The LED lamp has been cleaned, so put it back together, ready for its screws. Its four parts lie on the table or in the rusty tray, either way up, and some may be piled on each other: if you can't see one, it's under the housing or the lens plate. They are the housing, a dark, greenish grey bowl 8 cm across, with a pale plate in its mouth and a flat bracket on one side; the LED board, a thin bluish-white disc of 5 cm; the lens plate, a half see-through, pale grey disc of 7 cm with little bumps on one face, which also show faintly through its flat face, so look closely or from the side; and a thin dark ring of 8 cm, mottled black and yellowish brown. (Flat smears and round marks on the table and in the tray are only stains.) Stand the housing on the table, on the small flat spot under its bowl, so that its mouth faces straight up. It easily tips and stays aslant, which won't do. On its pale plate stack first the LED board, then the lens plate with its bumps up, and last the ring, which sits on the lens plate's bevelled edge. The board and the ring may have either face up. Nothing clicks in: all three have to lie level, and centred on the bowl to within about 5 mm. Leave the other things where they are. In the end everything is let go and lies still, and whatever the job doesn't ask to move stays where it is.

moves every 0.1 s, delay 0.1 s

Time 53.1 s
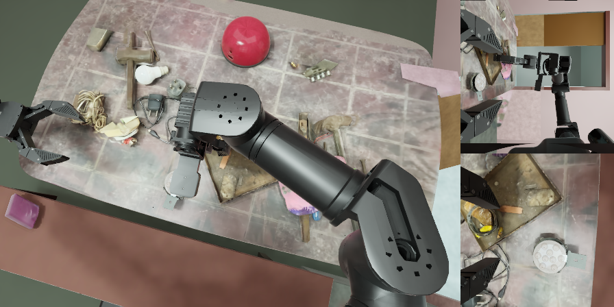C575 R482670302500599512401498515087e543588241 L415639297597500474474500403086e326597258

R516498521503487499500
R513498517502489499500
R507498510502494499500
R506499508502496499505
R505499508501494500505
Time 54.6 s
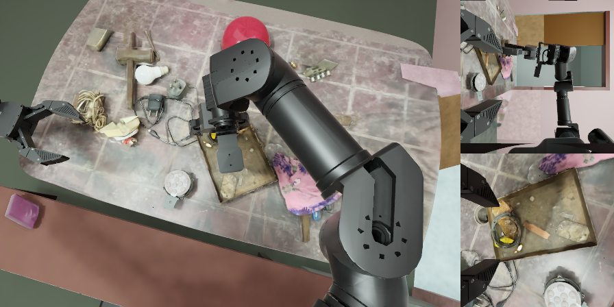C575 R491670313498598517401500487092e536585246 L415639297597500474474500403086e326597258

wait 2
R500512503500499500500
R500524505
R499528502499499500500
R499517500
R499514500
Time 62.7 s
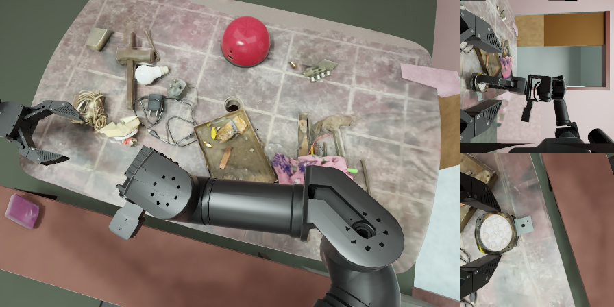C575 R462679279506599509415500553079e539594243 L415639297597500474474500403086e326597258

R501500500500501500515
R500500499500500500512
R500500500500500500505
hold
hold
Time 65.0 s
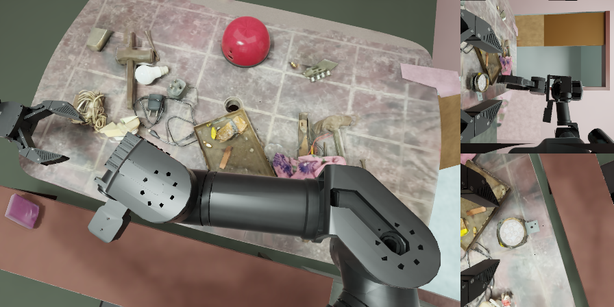C575 R462661278506599509415500553092e541586243 L415639297597500474474500403086e326597258

hold
hold
hold
hold
hold
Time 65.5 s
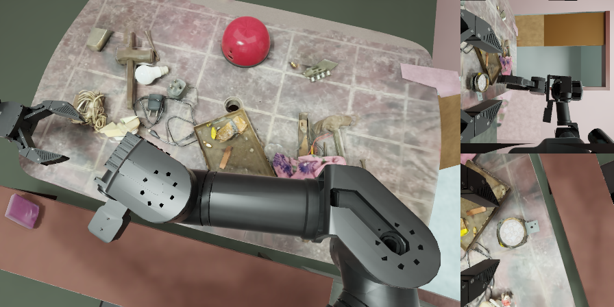C575 R462661278506599509415500553092e541586243 L415639297597500474474500403086e326597258

done
